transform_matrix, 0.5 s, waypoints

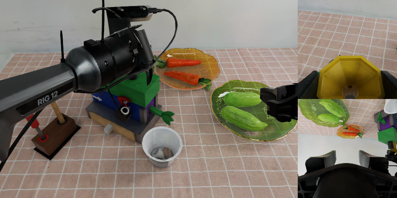R 276 -204 272, 84 13 -53, -16 99 0, 51. L 475 109 229, 79 27 -55, 26 -96 -9, 56. Camera 13 19 529, 70 1 -71, -1 -100 -3
right matrix: -0.520 -0.157 0.839 0.276 -0.081 0.988 0.135 -0.204 -0.850 0.003 -0.527 0.272; gripper: 0.051
left matrix: 0.552 0.258 0.793 0.475 0.067 -0.962 0.267 0.109 0.831 -0.094 -0.548 0.229; gripper: 0.056

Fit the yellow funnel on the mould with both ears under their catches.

right matrix: -0.520 -0.158 0.840 0.276 -0.081 0.987 0.135 -0.204 -0.850 0.002 -0.526 0.272; gripper: 0.052
left matrix: 0.534 0.203 0.821 0.472 0.109 -0.979 0.171 0.112 0.838 -0.002 -0.545 0.227; gripper: 0.015
